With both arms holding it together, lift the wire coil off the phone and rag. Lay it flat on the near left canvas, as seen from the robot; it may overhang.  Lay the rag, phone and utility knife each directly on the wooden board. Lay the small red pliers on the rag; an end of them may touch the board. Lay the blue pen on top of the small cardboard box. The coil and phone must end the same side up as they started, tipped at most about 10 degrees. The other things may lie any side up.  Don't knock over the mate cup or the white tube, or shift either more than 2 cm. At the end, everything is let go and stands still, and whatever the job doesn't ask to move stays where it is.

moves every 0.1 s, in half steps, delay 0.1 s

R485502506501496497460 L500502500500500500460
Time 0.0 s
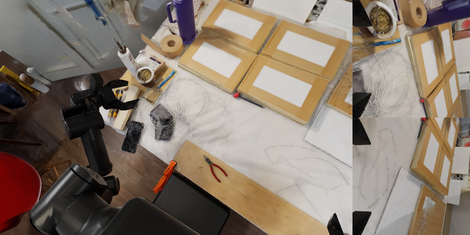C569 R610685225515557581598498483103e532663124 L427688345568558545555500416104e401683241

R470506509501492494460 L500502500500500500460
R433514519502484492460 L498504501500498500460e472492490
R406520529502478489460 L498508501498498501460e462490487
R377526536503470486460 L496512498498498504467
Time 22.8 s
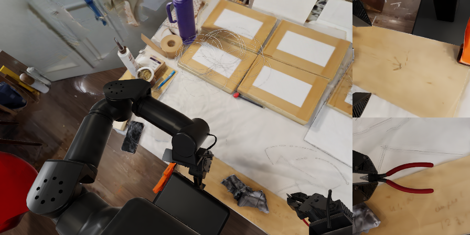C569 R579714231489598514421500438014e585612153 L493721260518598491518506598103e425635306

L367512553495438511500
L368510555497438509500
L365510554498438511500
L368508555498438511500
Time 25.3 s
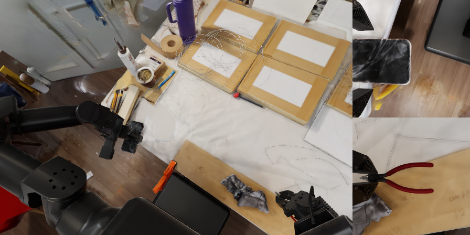C569 R564714234489598513425500434014e586613162 L407732299500600500403500526094e355608277

R367498526500482500490 L499510498
R367498529500480500490 L500504500
R378498528501482502490
R392498523501486502490
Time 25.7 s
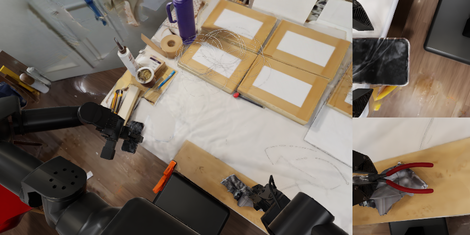C569 R542714238488599512431500428014e587616177 L407733299500600500403500526094e355608277

R426500517500490500490
R449500514500492500490
R476500507
R489500502
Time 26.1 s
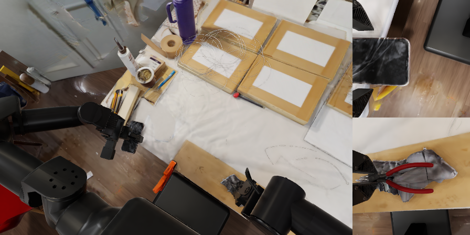C569 R528714241487599511436500424014e585620190 L407733299500600500403500526094e355608277

hold
hold
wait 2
R497502499 L499500498500500500460
R497506499 L500500500500500500460
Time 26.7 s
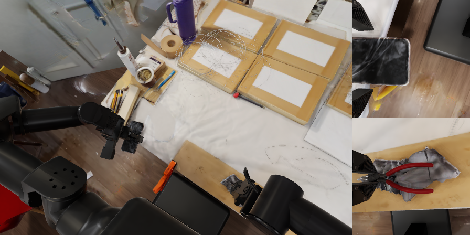C569 R528714241487599511436500424014e585620191 L407733299500600500403500526089e355608277

R500508500 L500500500500500500460
R499510498e502486503 L500500500500500500460
R498510497e501482504 L500500500500500500460
R504510499 L500500500500500500460
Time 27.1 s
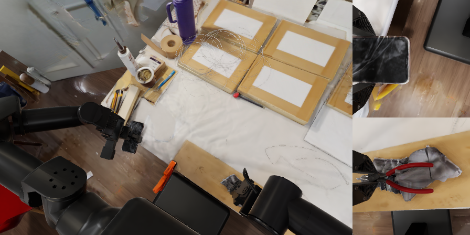C569 R528716240486598511436500423014e585620191 L407733299499600500403499526078e355608277

R503510501
R500508500
R499510498
R500510500
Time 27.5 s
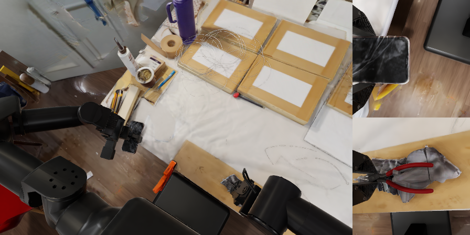C569 R528717241487598512436501423014e585619192 L407733299499600500403499526078e355608277

R499512498e499490506
R497510499e500488507
R502508499
R502508499
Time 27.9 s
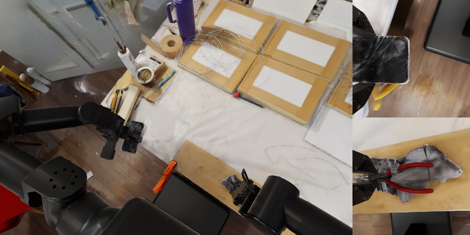C569 R528719240487598511436500423014e585618192 L407733299499600500403499526078e355608277

R501510502
R500510500
R499510498
R499512498
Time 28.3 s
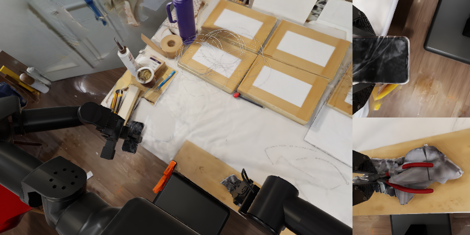C569 R528720241487598511436500423014e585619192 L407733299499600500403499526078e355608277

R499512498
R498510497
R500500500
hold
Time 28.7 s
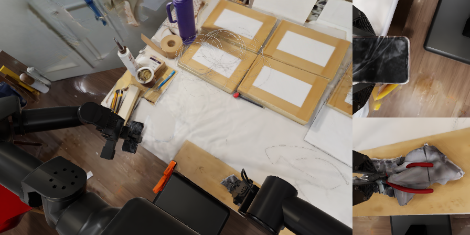C569 R528721241487598511436500423014e585619193 L407733299499600500403499526078e355608277

hold
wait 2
R500502500500500500517
R500502500500500500517
R500502500500500500515
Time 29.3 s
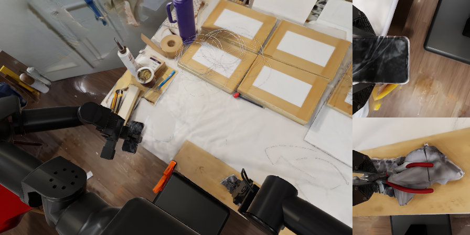C569 R528721241487599511436500423024e585619193 L407733299499600500403499526078e355608277

R500500500500500500506
hold
hold
hold
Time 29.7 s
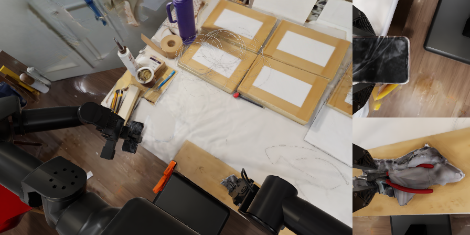C569 R528721241487599511436500423029e585618192 L407733299499600500403499526078e355608277

hold
R503490498 L503490498
R506478498 L507480495
R524456500 L531466486
R542440505 L551458479
R577436513514500488500 L584458464501548497490
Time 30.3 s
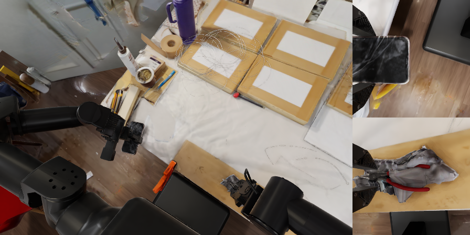C569 R532715240486599510436498423029e586615187 L412728296498600499403499525078e356610279

R598440515522500480500 L602464454501594497490
R613456509519502482500 L621466450499596496490
R622472508516502484500 L624468451501578494490
R612482503513502486500 L625470448501572494490
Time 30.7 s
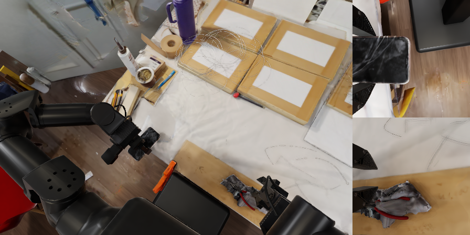C569 R551706244498597522437516424029e588609174 L428722287497600500430498571078e363617287

R597488499510502490500 L624470444499574496490
R568492499507502493500 L627468444498574494490
R547496497504502495500 L625470445499572496490e648584553
R520496501 L622470445501574497490e666566543
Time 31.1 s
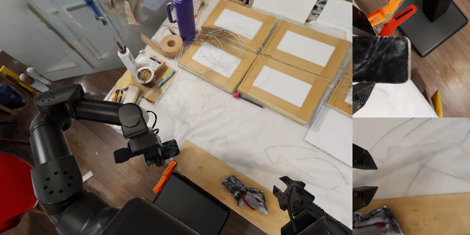C569 R568704244504596529439525425029e587607161 L450716277498600501474499597078e385632299

R509498499 L625474438497574495490
L618482443498574497490
L617490448501574497490
L601514452502568499490e666496487
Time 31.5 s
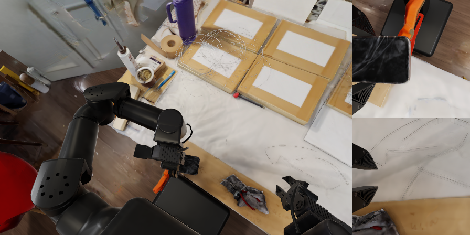C569 R570703245505596529439526425029e587607159 L475713264499600500532501595078e421640305

L587534457502560499490e642480480
L556556476502534499490
L535564488502512499490
L509566492
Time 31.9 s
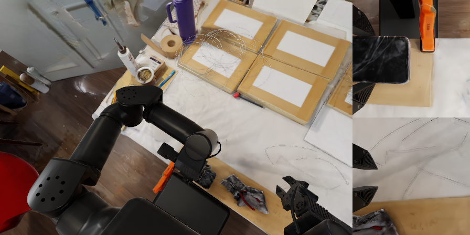C569 R570703245505596529439526425029e587607159 L487723259500600501555499583078e441641302

L500558490
L497538495
L495520493
L499508498e505486507
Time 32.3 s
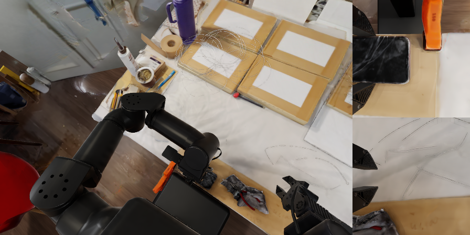C569 R570703245505596529439526425029e587607159 L487731258500600500556500583078e442645299

Le506482508
L502498503
L501498502
hold
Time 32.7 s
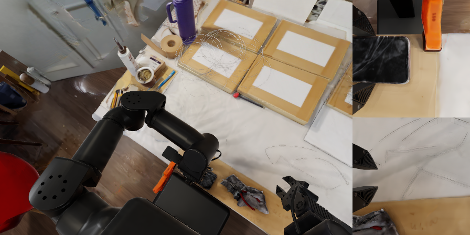C569 R570703245505596529439526425029e587607159 L487732258499600500556501583078e442643300

hold
hold
L500498500500500500514
L500500500500500500513
L500500500500500500512
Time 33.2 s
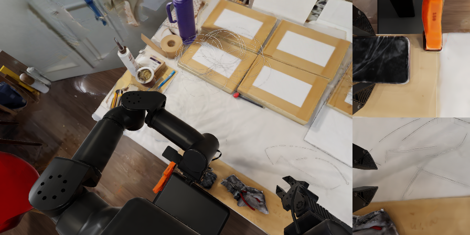C569 R570703245505596529439526425029e587607159 L487732258500600500556500583081e442643300

L500500500500500500506
hold
hold
hold
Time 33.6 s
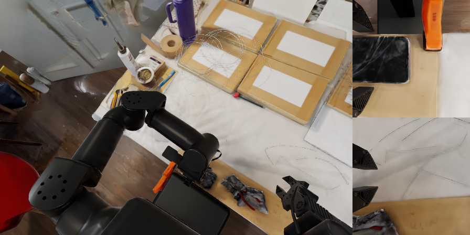C569 R570703245505596529439526425029e587607159 L487732258500600500556500583090e442643301

hold
L497490502
L492480506
L472462527
L455450543e456430542
L431448569501460502500e409410555
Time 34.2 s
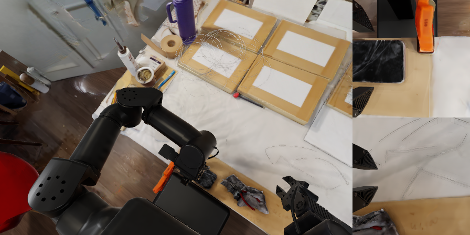C569 R570703245505596529439526425029e587607159 L482725260499600498556502583090e434637304

L414452593504424502500
L396468610503422505500
L392480604501436504500
L390488598499440503500
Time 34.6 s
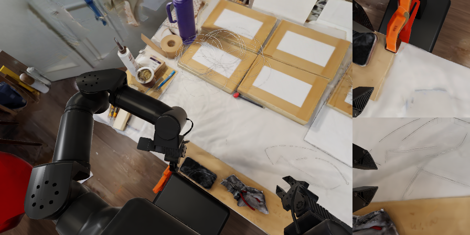C569 R570703245505596529439526425030e587607159 L463718278498600498511502599090e409625309

L391492595501438502500
L390494598501438502500
L389494596499440503500
L388494599501440504500
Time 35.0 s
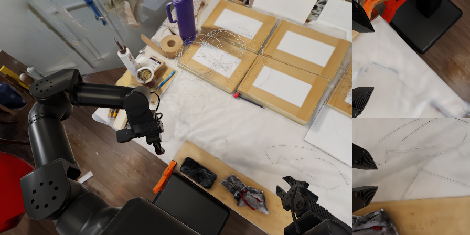C569 R570703245505596529439526425030e587607159 L442717296497600496470503595090e383619302

L388494599502440503500
L388494599502440503500
L387492597499440503500
L390492598499440503500
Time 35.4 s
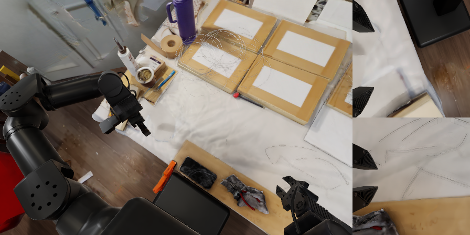C569 R570703245505596529439526425030e587607159 L421716314497600494435503576090e369616293

L388494599502440503500
L391494595501440502500
L389492593499440503500
L400492588499444503500
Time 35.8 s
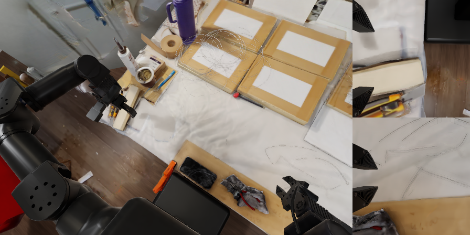C569 R570703245505596529439526425030e587607159 L399715333498600493410501543090e366614290

L414494579501450502500
L440496558501466502500
L460496537500478500500
L485498520500490500500
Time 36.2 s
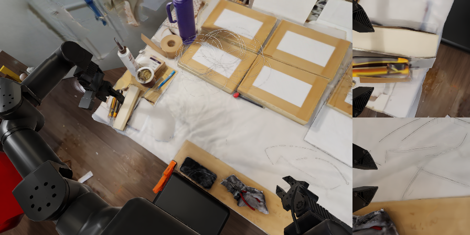C569 R570703245505596529439526425030e587607159 L386715344499600492402500518090e368615293

L494498509
hold
hold
hold
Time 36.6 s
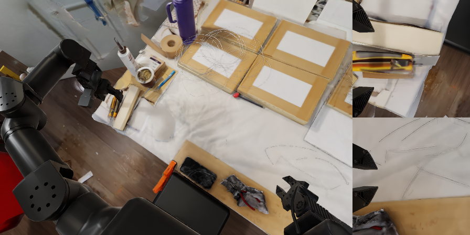C569 R570703245505596529439526425030e587607159 L385714346498600493401500517090e371615295

L499510506493502500476
L497520509487506502476
L500530514489506502480
L501536512494504502493
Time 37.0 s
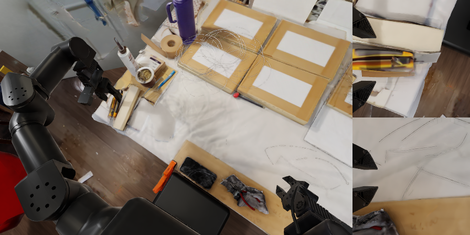C569 R570703245505596529439526425030e587607159 L384718347498599487402501519068e376617299

L496530505
L496522501
L496510498
L495504496
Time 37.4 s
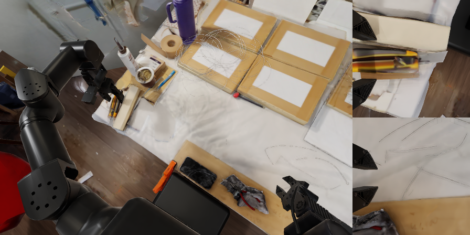C569 R570703245505596529439526425030e587607159 L384722348497599486402500520067e381618302

hold
hold
hold
L499502498500500500460
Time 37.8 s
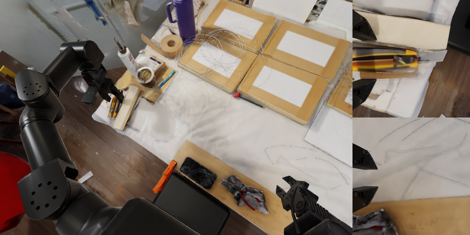C569 R570703245505596529439526425030e587607159 L384722348497599486402500520067e381619302

L499502498500500500460
L500502500500500500460
L500500500500500500460
L500500500500500500460
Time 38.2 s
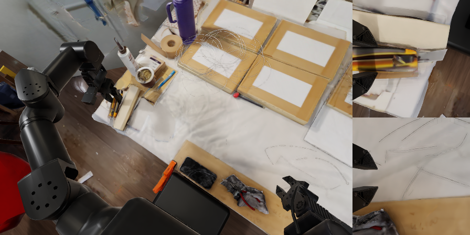C569 R570703245505596529439526425030e587607159 L384722348497599486402500520044e381619301

L500500500500500500460
L503490498
L508478494
L537464479502496499490
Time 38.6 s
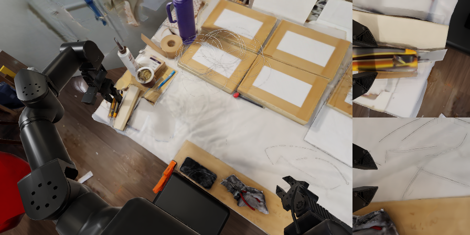C569 R570703245505596529439526425030e587607159 L384720347497599485402500520044e379618300

L562456467502492499490
L586462445502474499490
L600472431500458500490
L611484407496454501490
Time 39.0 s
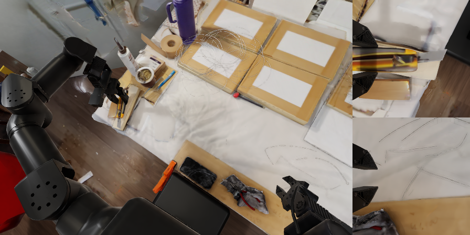C569 R570703245505596529439526425030e587607159 L402713340500599488400500502044e370616294

L613492400494464499490
L617500409497470499490
L621504414499470498490
L621506412499470498490
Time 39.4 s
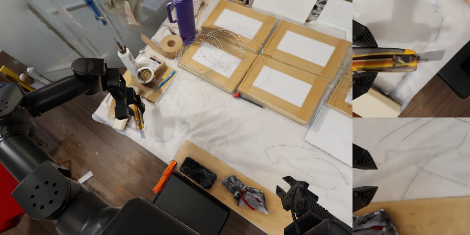C569 R570703245505596529439526425030e587607159 L425713323503599487403500475044e363615288

L620506413497470499490
L624506412497470499490
L628506411499470498490
L628506411499472498490
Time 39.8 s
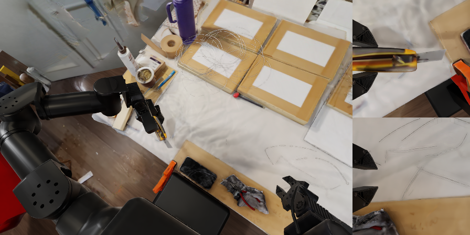C569 R570703245505596529439526425030e587607159 L449715308506599488413500450044e370619293

L627508410499474498490e592564556
L628512411499472498490e613584551
L629524401496472498490
L622534406496468498490
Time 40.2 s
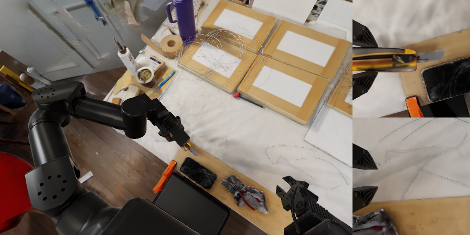C569 R570703244505596529439526425030e587607159 L472718293508599491428500431044e389632301

L621536414498462497490
L592538429496478498490
L570538440493498497490
L536528475
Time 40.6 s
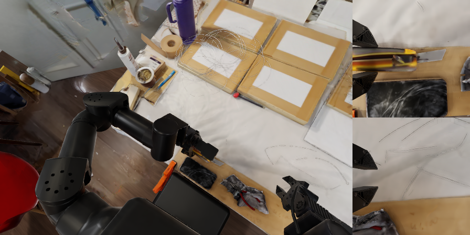C569 R570703244505596529439526425030e587607159 L491725280511599491440500420044e410647302

L516518491
L504508499
hold
hold
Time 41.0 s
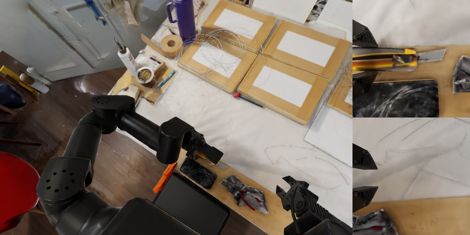C569 R570703244505596529439526425030e587607159 L492727279511599491440499420044e414650301

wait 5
L501502502500498500514
L501502502500498500513
L501502502500500500512
L503500501502500499505
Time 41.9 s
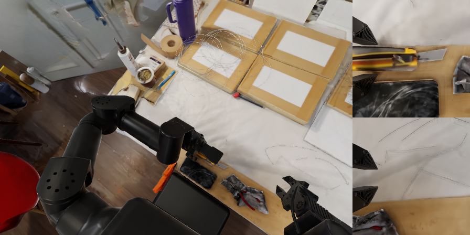C569 R570703245505596529439526425030e587607159 L492728279511599491440499420055e414650300

hold
hold
hold
hold
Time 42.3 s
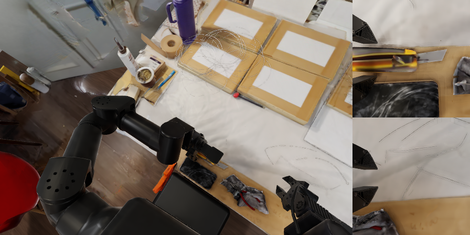C569 R570703245505596529439526425030e587607159 L492728279511599491440500420056e413650300

L496488505
L492476510
L476460539500496500500
L461452563501492502500
L442454599508460504500
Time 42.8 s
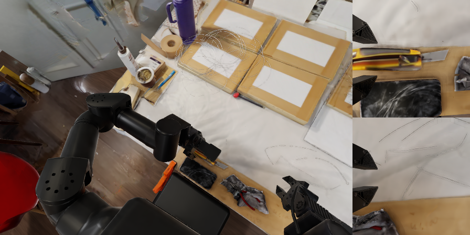C569 R570703245505596529439526425030e587607159 L488721284511599491442499419056e410645302

L430454617508436504500
L457476571509454506500
L448462594512448506500e492394537
L430444631516434509500e473394528
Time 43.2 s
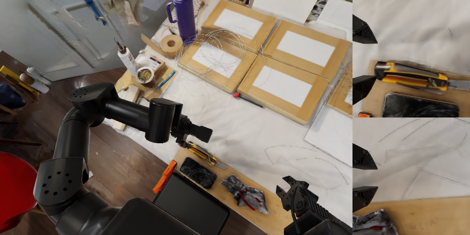C569 R570703245505596529439526425030e587607159 L479719296509600496463500407056e403636305

L413436662518422509500e458404520
L405434680518416509500e454418510
L413452687517416507500e466442504
L431478679516426506500e489468502
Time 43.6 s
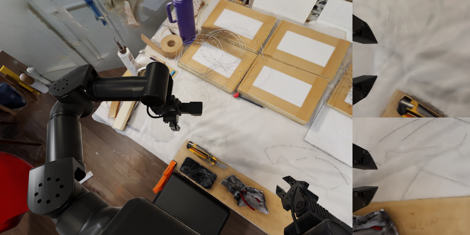C569 R570703245505596529439526425030e587607159 L465711324502600509508509401056e401625308

L452512649510440508500
L467530635507444507500
L473534633509444506500
L471536634510446508500
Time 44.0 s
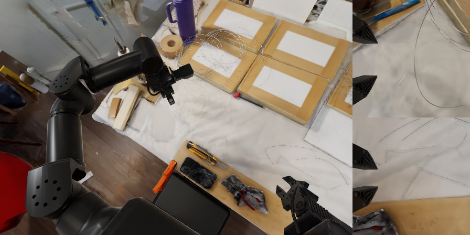C569 R570703245505596529439526425030e587607159 L456716353492599514547516413056e408623310

L475532622507450507500
L481528610506454505500e626492503
L489518578506468505500
L491504557506480505500
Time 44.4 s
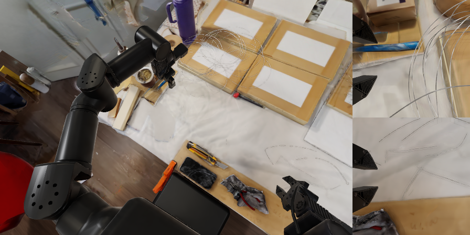C569 R570703245505596529439526425030e587607159 L451722375483597515570523433056e425624310

L499502527504490502500
L500498510
hold
hold
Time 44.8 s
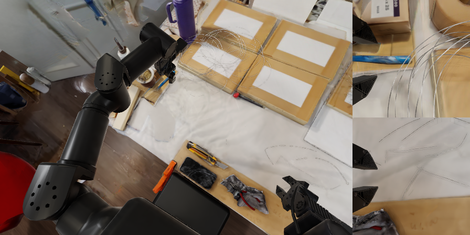C569 R570703244505596529439526425030e587607159 L451722378481597516573525436056e434624309

hold
L497502499499498498478
L494506499499498498478
L493508500500500500483
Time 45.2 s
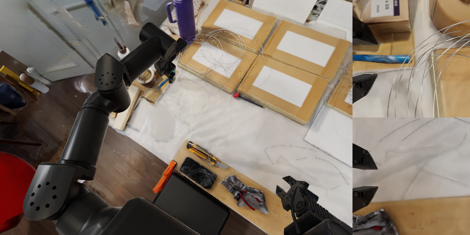C569 R570703244505596529439526425030e587607159 L451723378482597516573524436040e434624309

L492508498500500500494
L494506499
L496508501
L498510501
